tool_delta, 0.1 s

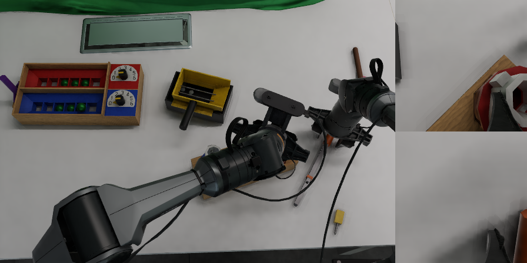R 278 844 340, 2 100 1, 86 -1 -51, 42. L 128 724 297, 25 84 48, 90 -2 -44, 32. Camera 858, -3 92 39, 100 4 0

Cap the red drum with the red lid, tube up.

R500500500500500500499 L496499507502494500487
